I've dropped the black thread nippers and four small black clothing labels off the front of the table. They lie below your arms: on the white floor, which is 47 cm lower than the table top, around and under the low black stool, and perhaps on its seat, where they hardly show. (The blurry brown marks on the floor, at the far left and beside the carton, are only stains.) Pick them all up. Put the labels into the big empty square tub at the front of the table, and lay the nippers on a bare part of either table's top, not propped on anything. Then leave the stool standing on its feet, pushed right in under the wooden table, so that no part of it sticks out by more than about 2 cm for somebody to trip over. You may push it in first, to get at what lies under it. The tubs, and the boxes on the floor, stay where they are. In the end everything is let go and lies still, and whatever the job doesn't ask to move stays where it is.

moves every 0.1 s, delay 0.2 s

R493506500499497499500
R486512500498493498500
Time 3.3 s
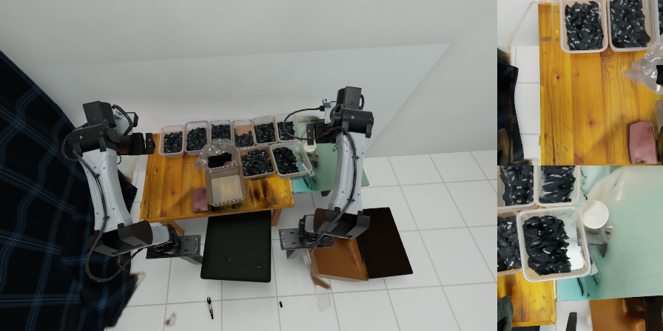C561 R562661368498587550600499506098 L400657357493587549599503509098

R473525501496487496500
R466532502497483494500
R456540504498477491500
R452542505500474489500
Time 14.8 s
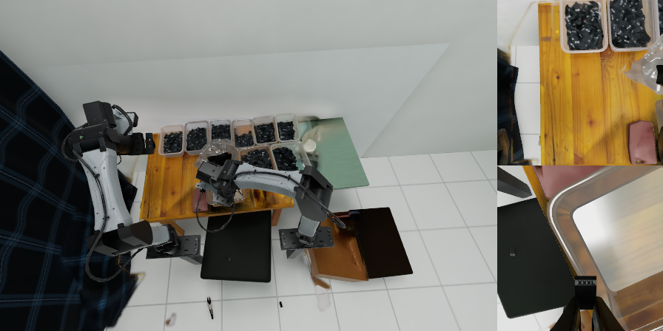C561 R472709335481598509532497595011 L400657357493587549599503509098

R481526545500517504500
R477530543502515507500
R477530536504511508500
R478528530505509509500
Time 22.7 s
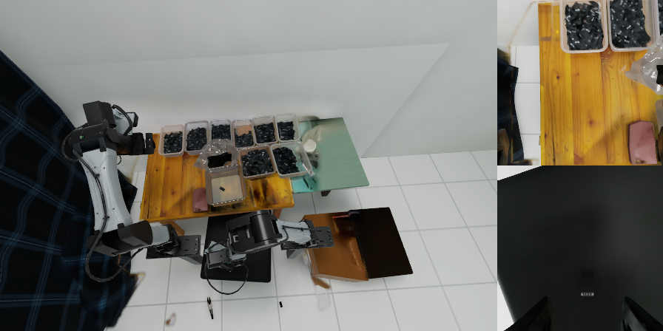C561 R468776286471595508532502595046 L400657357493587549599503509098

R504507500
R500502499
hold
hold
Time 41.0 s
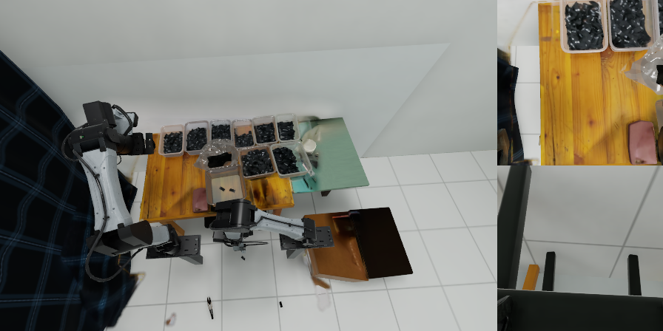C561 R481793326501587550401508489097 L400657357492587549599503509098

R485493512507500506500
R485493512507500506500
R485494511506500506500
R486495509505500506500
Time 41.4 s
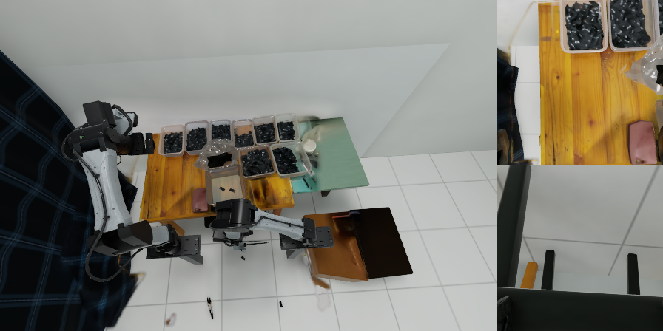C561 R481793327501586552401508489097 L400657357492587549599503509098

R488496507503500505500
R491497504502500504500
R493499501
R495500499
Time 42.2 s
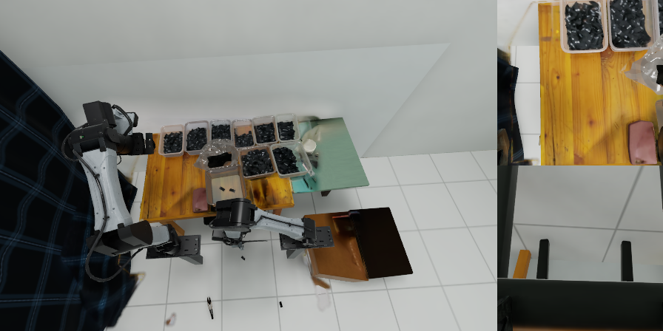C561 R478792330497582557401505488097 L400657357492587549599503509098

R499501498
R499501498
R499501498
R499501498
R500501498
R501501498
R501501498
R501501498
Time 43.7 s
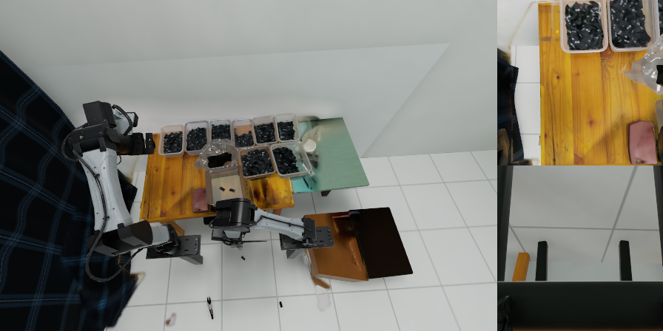C561 R476792330495583556400500490097 L400657357492587549599503509098

R516511471495514502500
R522517475493521503500
R526523480491527504500
R528526482490530505500
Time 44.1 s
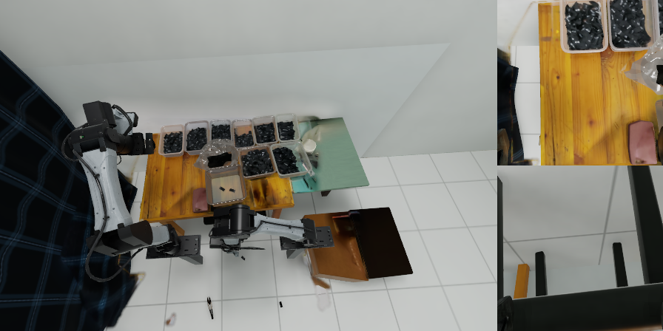C561 R473794321492584553401488504097 L400657357492587549599503509098

R528527481489532505492
R526527480489533506492
R525526479489534506485
R525526479489535506489
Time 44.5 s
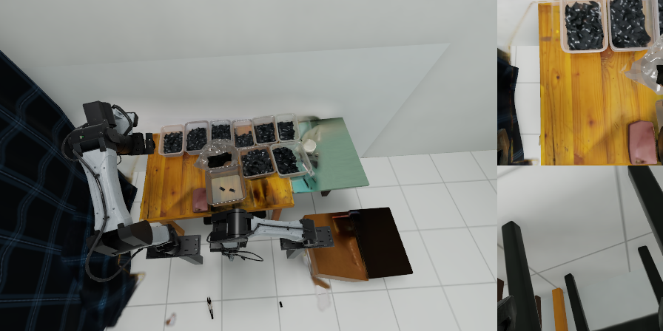C561 R476801317497589546410478536087 L400657357492587549599503509098

R526527479489536506484
R526527480489537506489
R525528480489537506484
R524527480489538506489
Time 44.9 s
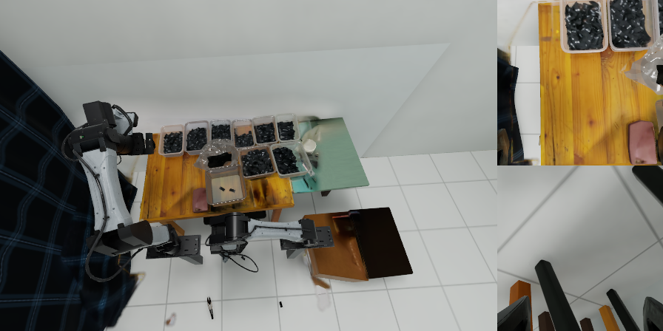C561 R478809313500593538432472568066 L400657357492587549599503509098

R521527479489538506484
R519526478489538506489
R517526478489538506494
R516526477489538506500
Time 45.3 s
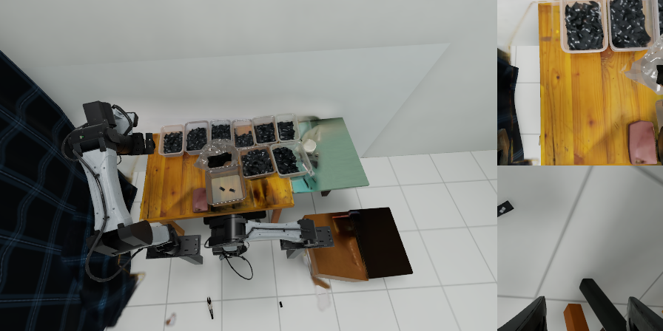C561 R480816309502596529461474588048 L400657357492587549599503509098

R515527477489538507500
R514527477489538507500
R512528477489538506500
R511528477489539506500
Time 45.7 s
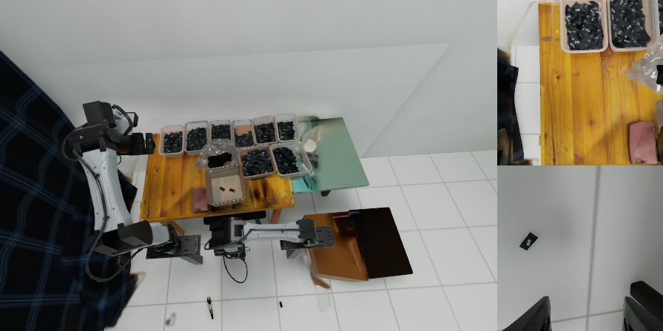C561 R482824305501598520499480598048 L400657357492587549599503509098

R509528477489539506500
R510528478489539506500
R510529479490535504500
R510530481490532503500
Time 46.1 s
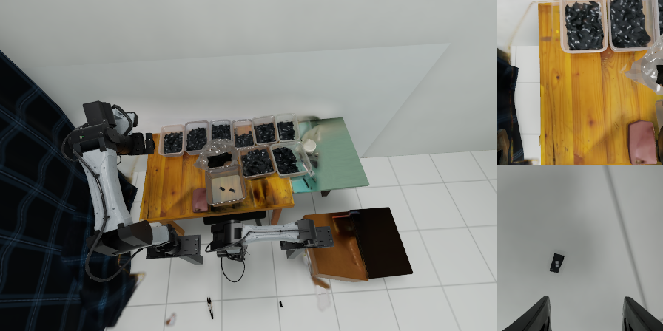C561 R482834300497599510543492590048 L400657357492587549599503509098

R509529484492524502500
R510528487494517501500
R511523490496510499500
R511517491497505498500
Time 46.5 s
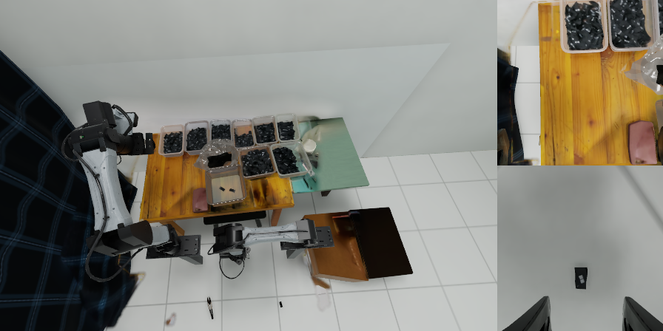C561 R482843297494600505563500578048 L400657357492587549599503509098

R511510493498502497500
R511505493498500497500
R513503494499499496500
R514502494499498496500
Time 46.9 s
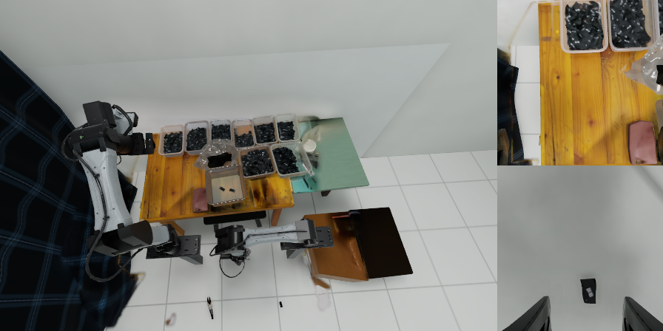C561 R481846296492600504567502574048 L400657357492587549599503509098

R514502494499498496500
R514503495499497496500
R514502496499498496500
R513502498499499496500
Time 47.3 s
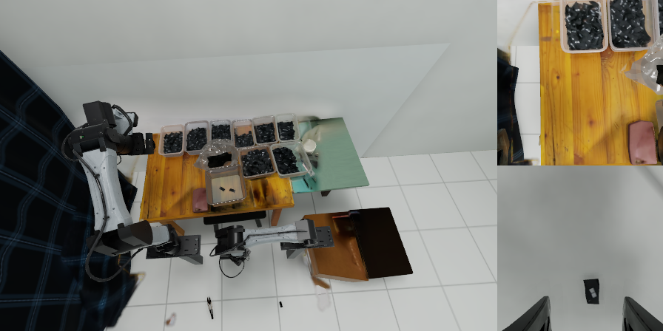C561 R481846295492600503567503574048 L400657357492587549599503509098

R510501499500499497500
R507500500
R507500500
R506500501
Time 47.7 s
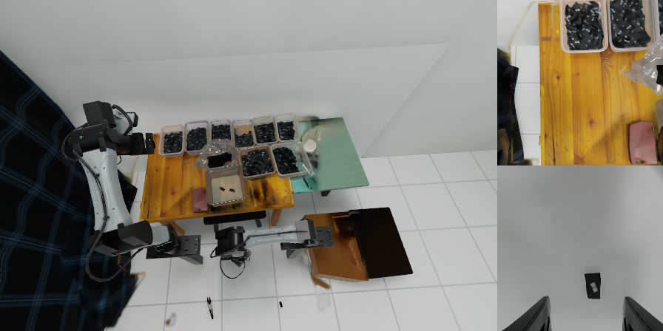C561 R482847294493600502567503575048 L400657357492587549599503509098

R504500501
hold
hold
hold
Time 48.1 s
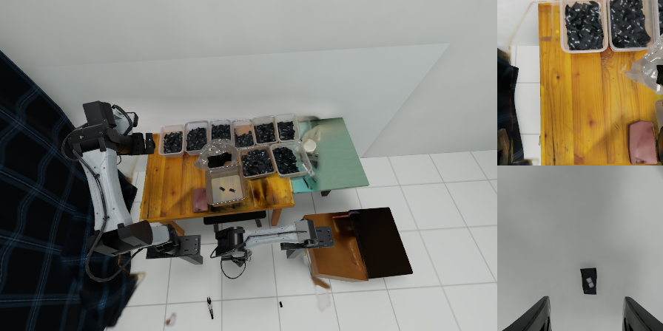C561 R484847294495600503566502575048 L400657357492587549599503509098

hold
R501507501501498500500
R502512502501496501500
R503512502501496501500
R497511502501495502500
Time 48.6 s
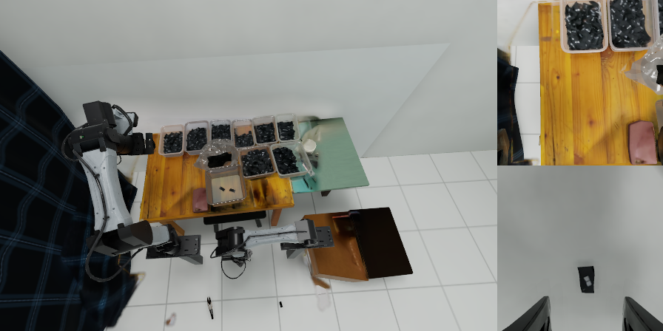C561 R487849295497600503566500575048 L400657357492587549599503509098

R489508501501495504500
R484508500501495505500
R487507501502495505500
R489507501502496504500
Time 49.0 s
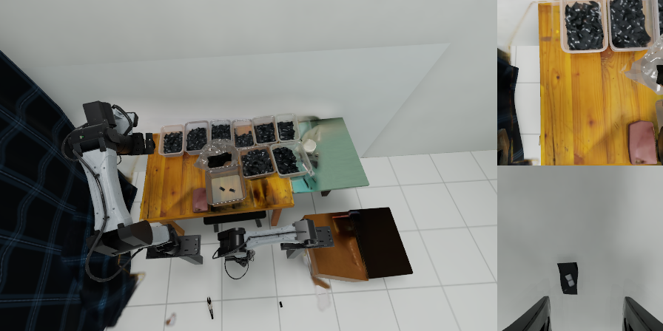C561 R488852295497600503563500577048 L400657357492587549599503509098

R490506501502497504500
R488505502502498504500
R487503502502498504500
R487502502502499504493
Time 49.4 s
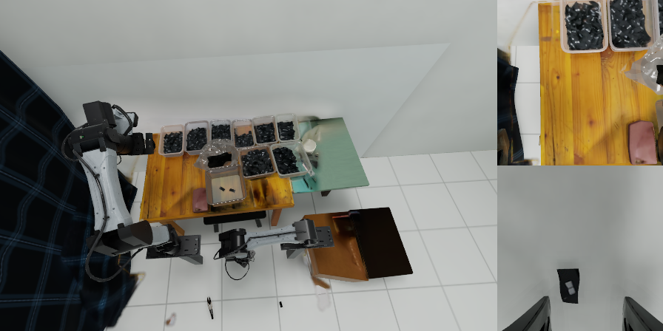C561 R489854295497600503562500579048 L400657357492587549599503509098

R488500502502499504493
R489500502502499503488
R489500502502499503492
R489500502502499503488
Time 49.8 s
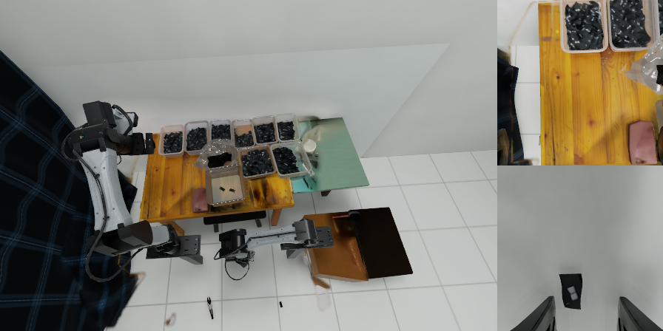C561 R488855294496600503562500579037 L400657357492587549599503509098

R491499502502499503492
R495500502501499502488
R496500501501499502492
R496500501500499502489
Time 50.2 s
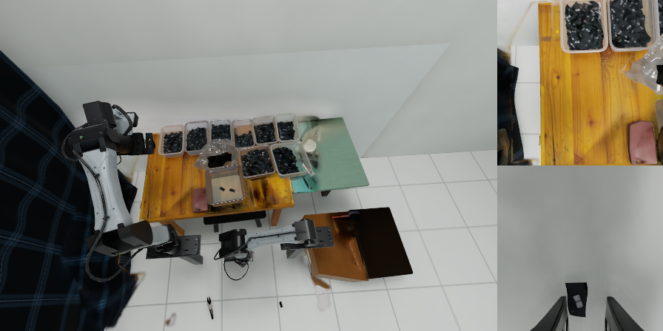C561 R487855295495600504561500579022 L400657357492587549599503509098

R496499500500500502493
R497500500500500501492
R498500500500500501495
hold
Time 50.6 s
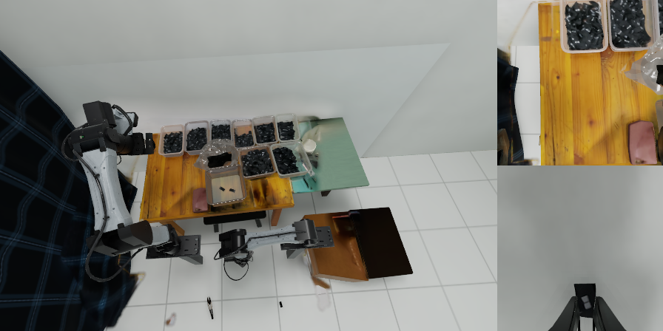C561 R486855295494600504561500580009 L400657357492587549599503509098

hold
hold
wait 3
R501500500500500500523
R501500500500500500523
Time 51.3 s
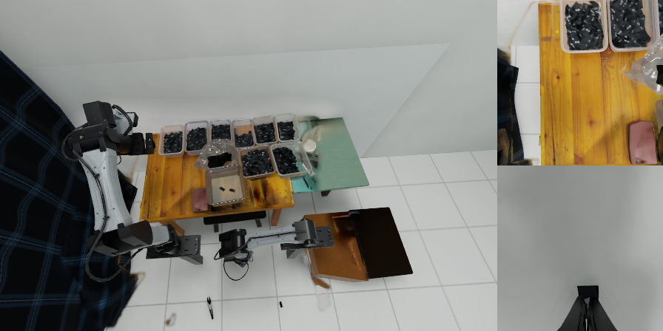C561 R485855295493600505561501580010 L400657357492587549599503509098

R501500500500500499512
hold
hold
hold
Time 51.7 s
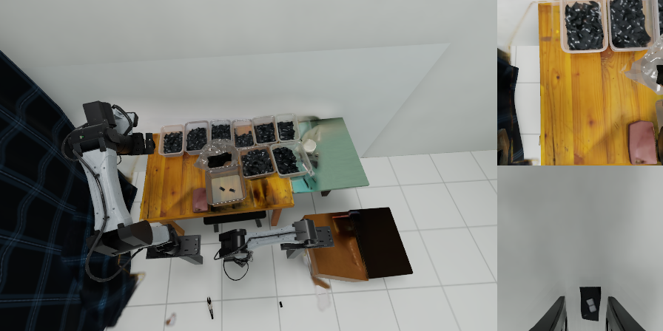C561 R485855295493600505561501580027 L400657357492587549599503509098

R501501500
R501503501
R501504501
R503504501
R504503501
R505502501
R505502501
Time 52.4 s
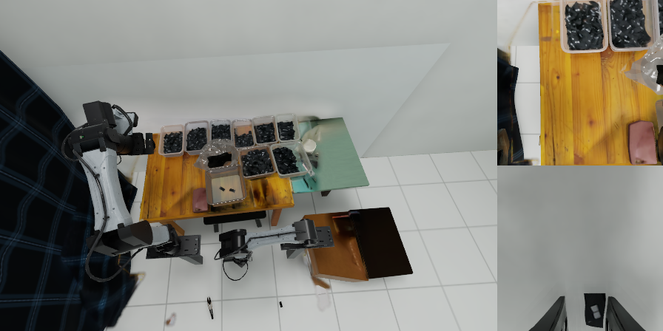C561 R484855295492600504560501580027 L400657357492587549599503509098

R504502501
R505502501
R505502501
R505502501
R505502501
R504502501500501499491
R505501501500501499491
R505501501500501499488
R505501501500501499492
R505501501500501499492
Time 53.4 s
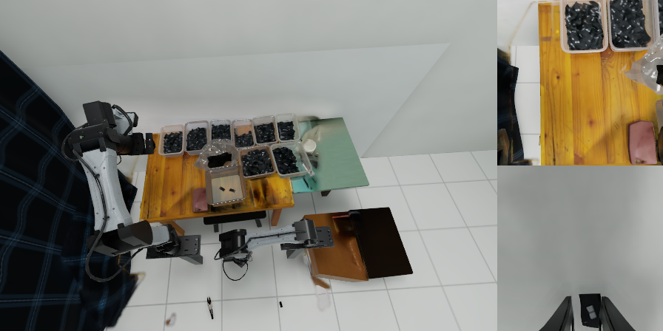C561 R484855295492600504560501580016 L400657357492587549599503509098

R505501501500501498495
R505501501
R505501501
R505501501
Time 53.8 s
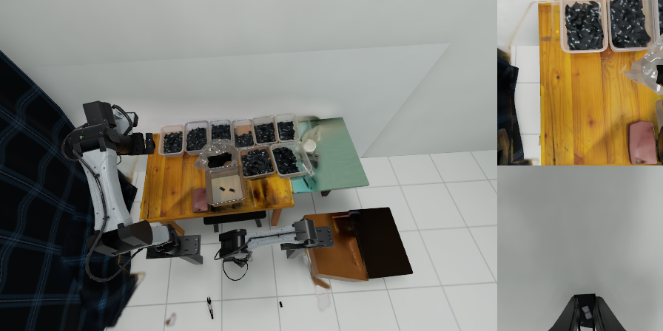C561 R484855295492600504560501580012 L400657357492587549599503509098

R505501501500500499504
R505501501
R505501501
R504501500
R503501500
R503501500
R503501500
R500497500
R495493500
R494483500
R492473499
R489460499499499499500
R474450498498499501500
R462438499496497502500
R461430501495496501500
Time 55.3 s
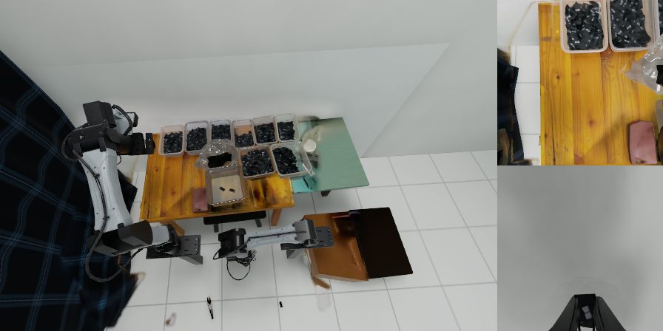C561 R491847296501600505560496580012 L400657357492587549599503509098

R472421503492494498500
R483416504491492495500
R493413503490491493500
R497412502490491493500
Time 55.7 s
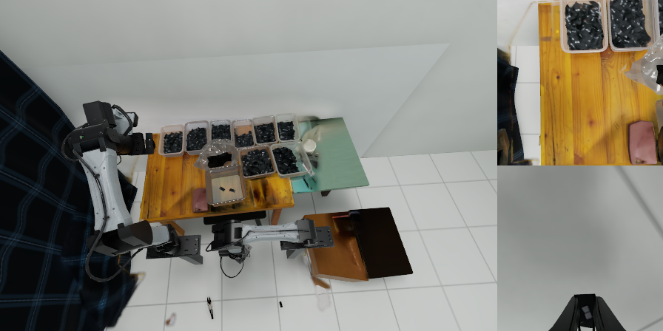C561 R485827298503600502558497582012 L400657357492587549599503509098

R500412499491491494500
R503411498492491495500
R504411497493491497500
R505411497495492499500
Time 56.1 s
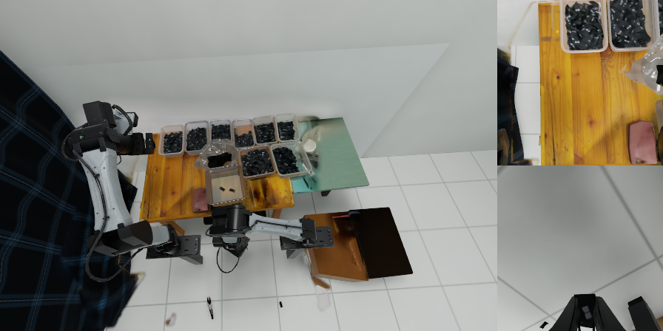C561 R486798300510599496551498586012 L400657357492587549599503509098

R501412497496493502500
R500412496498494503500
R498412497499495505500
R499412498500495507500
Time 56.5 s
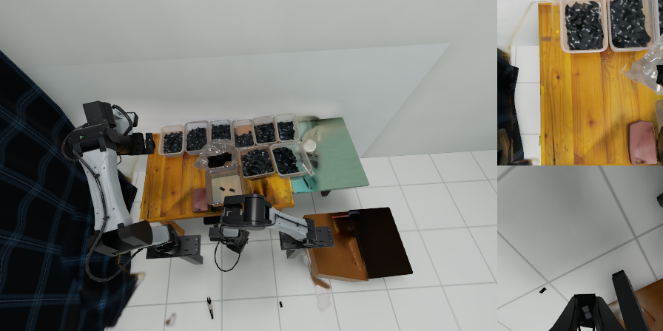C561 R486775301507600496546500589012 L400657357492587549599503509098

R499414505501497510500
R498415511502498512500
R497418521503500513500
R495421529504501514500
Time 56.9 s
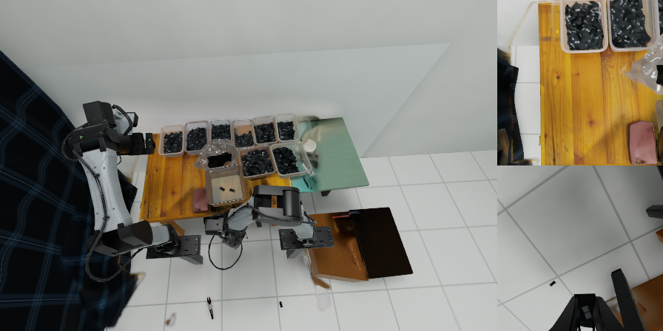C561 R482748301495600497543505590012 L400657357492587549599503509098

R491421537504503514500
R487419540505503516500
R487426542505502514500
R490434544505502511500
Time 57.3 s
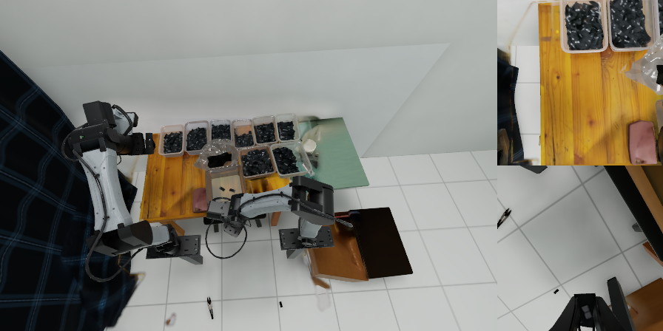C561 R480726312482598502548507587012 L400657357492587549599503509098

R489450545504501507500
R488460545504501505500
R485476545503500502500
R483489545502499499500
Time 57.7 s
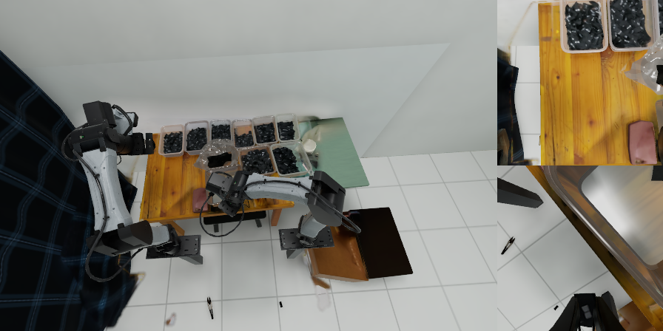C561 R477711328475597508553507584012 L400657357492587549599503509098

R483503544501499497500
R482509542501499497500
R483518537501499497500
R484525534501499497500
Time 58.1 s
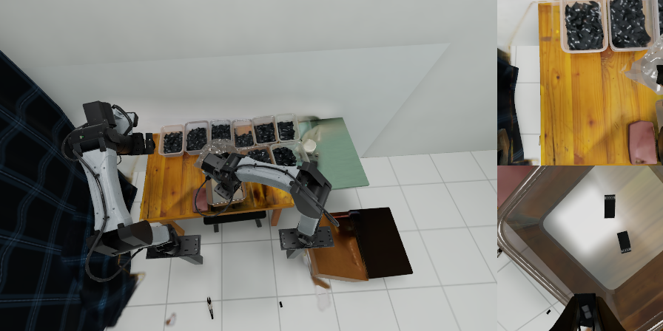C561 R474715343484598507556503583011 L400657357492587549599503509098

R486529526
R485530523502499502500
R484524518504498505500
R486523514504498506500
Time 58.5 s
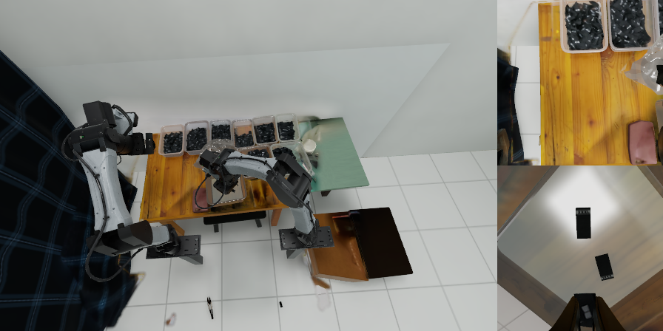C561 R474728349493600503557501582011 L400657357492587549599503509098

R489517511504499506500
R490511510504499506500
R489504510504499506500
R489499509503499506500
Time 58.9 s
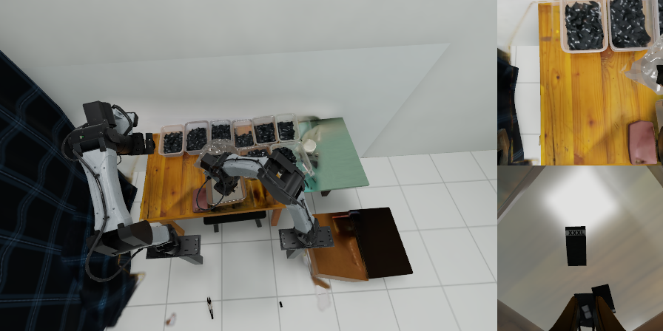C561 R473735350493600504556501583011 L400657357492587549599503509098

R491497508503499505522
R492497507503500505522
R492497507502500505514
R492497507502500505500
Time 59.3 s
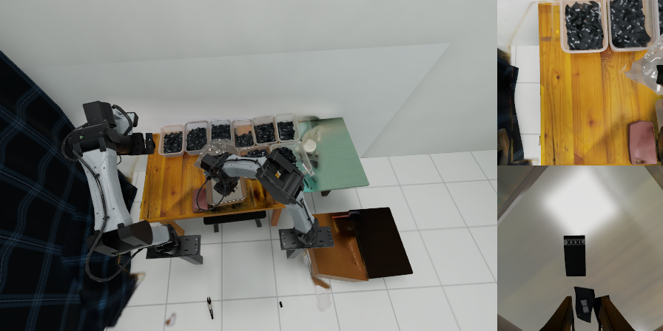C561 R473735350492600505556501583032 L400657357492587549599503509098

R494496506502500504500
R495497503501499503500
R497497501
R498498500
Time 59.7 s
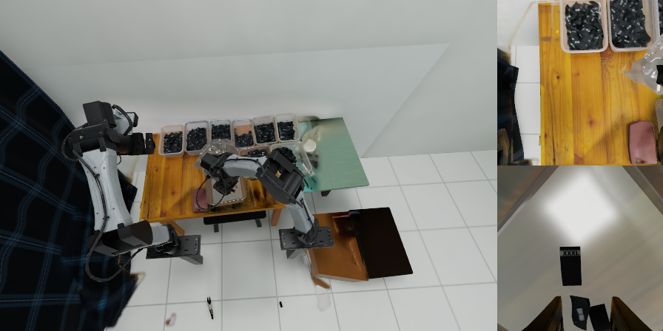C561 R471735352490599506556501583032 L400657357492587549599503509098

R499498499
R499498499
R500498499
R500498499
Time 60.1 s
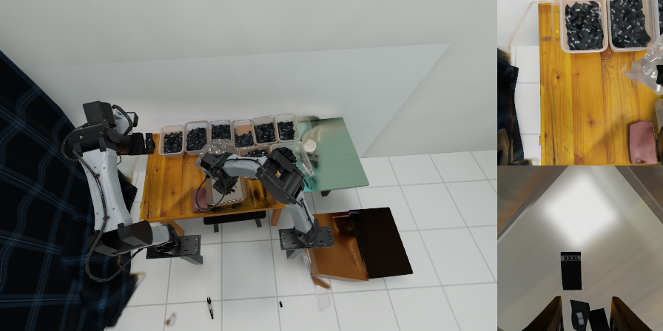C561 R471735352489599507555501583032 L400657357492587549599503509098

R500498499
R500498499
R500498500
R500498500
R500498500
R500498500
R500498500
R500498500
R500498500
R500498500
R499498500
R499498500
R499498500
R499498500
R499498500
R499498500
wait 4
R499490500
R498481500501499500500
R498462499502494502500
R497445498503489503500
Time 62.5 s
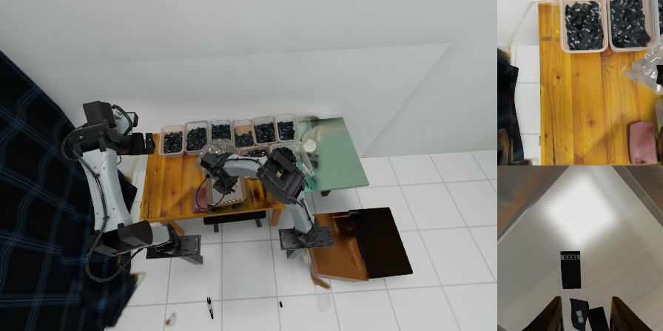C561 R471732353488599507555500583032 L400657357492587549599503509098

R499434491505478504500
R501433483506470503500
R503447473506465501500
R501460465506461500500
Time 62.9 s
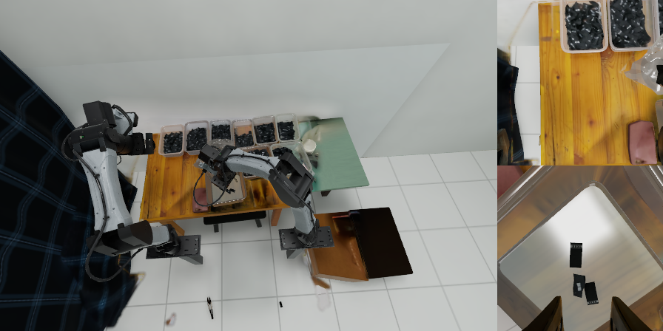C561 R470712352479597512539497592032 L400657357492587549599503509098

R496479457505460500500
R492489453504460500500
R490507442501461499500
R488522434499462498500
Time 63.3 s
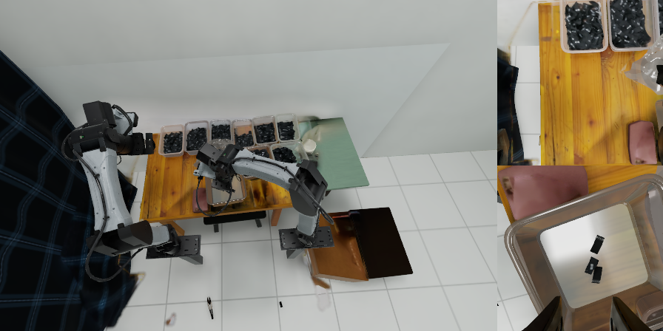C561 R467703339473596509502491600032 L400657357492587549599503509098

R488535428496465498500
R485540428495469499500
R487544430495473500505
R489548431494476499505
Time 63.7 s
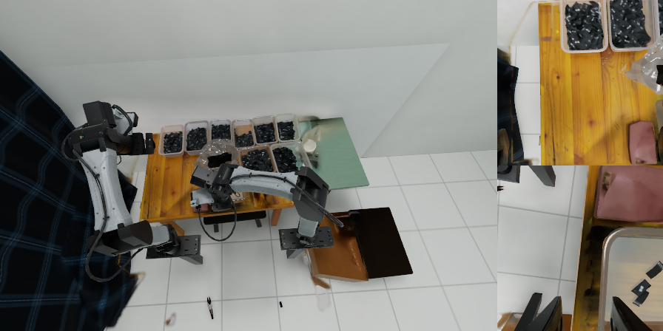C561 R465712316476597496466496594034 L400657357492587549599503509098

R496556433494478496505
R501562434494479494500
R509566437495480493500
R514567440496480493500
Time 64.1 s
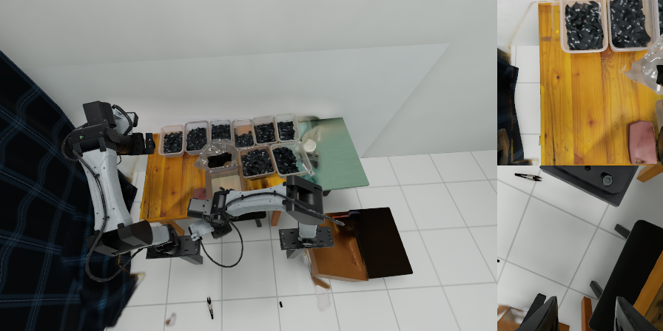C561 R465724297482597487446501584039 L400657357492587549599503509098

R519569446498479494505
R522571450499478494505
R526574456500477494505
R529576461502476494500
